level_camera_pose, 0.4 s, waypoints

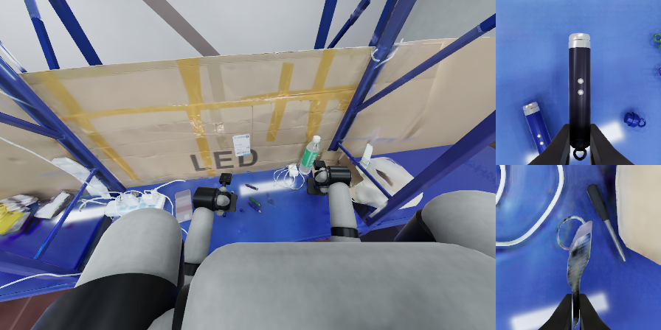R 292 591 414, 4 90 43, 100 0 -10, 5. L -83 589 345, 15 88 46, 98 -9 -17, 11. Base. Camera 652, 0 72 70, 100 1 0
R573648353504590543600500490005 L479647336515588546598491483011 B500500500

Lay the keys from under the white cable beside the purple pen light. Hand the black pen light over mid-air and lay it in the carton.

R564643353497589546600499508000 L479647334513588546596501472000
